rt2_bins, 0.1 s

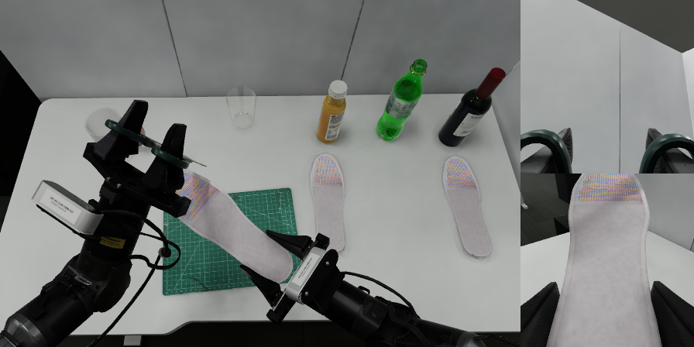R 193 21 256, 54 82 -19, 83 -55 -1, 60. L 271 138 492, 66 -41 63, -54 -84 2, 49. Camera 21 17 855, 46 1 -89, 1 -100 -1

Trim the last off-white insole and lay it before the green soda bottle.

0 128 128 128 127 128 128 206 128 128 128 128 128 128 141
